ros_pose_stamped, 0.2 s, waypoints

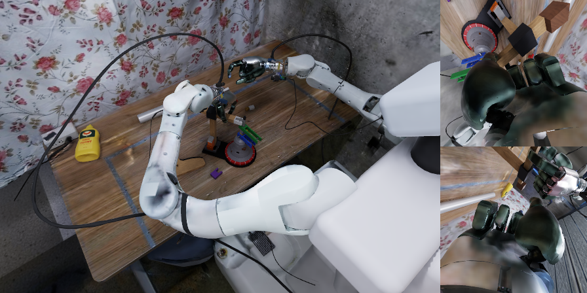R 586 -59 302, -10 100 -1, -99 -10 3, 34, tips 41 -134 244, 42 -180 244, 37 -138 147, 59 -137 142, 72 -143 123. L 497 39 220, 1 1 -100, 55 -83 0, 22, tips -31 155 229, -30 189 229, -9 153 138, 12 156 132, 27 165 118. Camera -57 482 1002, 47 -35 -81, -59 -80 0
right_pose: {position: {x: 0.5856, y: -0.0594, z: 0.3023}, orientation: {x: -0.519, y: 0.486, z: 0.529, w: 0.463}}
right_gripper: {position: 0.0344}
right_thumb: {thumb_x: 0.0409, thumb_y: -0.1344, thumb_z: 0.2439}
right_index: {index_x: 0.0419, index_y: -0.1795, index_z: 0.2442}
right_middle: {middle_x: 0.0368, middle_y: -0.1376, middle_z: 0.1465}
right_ring: {ring_x: 0.0591, ring_y: -0.1370, ring_z: 0.1419}
right_little: {little_x: 0.0725, little_y: -0.1431, little_z: 0.1230}
left_pose: {position: {x: 0.4968, y: 0.0393, z: 0.2200}, orientation: {x: -0.958, y: -0.287, z: -0.004, w: 0.002}}
left_gripper: {position: 0.0215}
left_thumb: {thumb_x: -0.0314, thumb_y: 0.1552, thumb_z: 0.2293}
left_index: {index_x: -0.0305, index_y: 0.1888, index_z: 0.2285}
left_middle: {middle_x: -0.0092, middle_y: 0.1530, middle_z: 0.1375}
left_ring: {ring_x: 0.0123, ring_y: 0.1556, ring_z: 0.1317}
left_little: {little_x: 0.0266, little_y: 0.1652, little_z: 0.1183}

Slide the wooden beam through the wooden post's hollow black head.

right_pose: {position: {x: 0.5856, y: -0.0593, z: 0.3023}, orientation: {x: -0.519, y: 0.486, z: 0.529, w: 0.463}}
right_gripper: {position: 0.0362}
right_thumb: {thumb_x: 0.0409, thumb_y: -0.1346, thumb_z: 0.2439}
right_index: {index_x: 0.0420, index_y: -0.1789, index_z: 0.2440}
left_pose: {position: {x: 0.4892, y: 0.0338, z: 0.2210}, orientation: {x: -0.958, y: -0.286, z: -0.003, w: 0.000}}
left_gripper: {position: 0.0000}
left_thumb: {thumb_x: -0.0315, thumb_y: 0.1551, thumb_z: 0.2294}
left_ring: {ring_x: 0.0123, ring_y: 0.1557, ring_z: 0.1315}
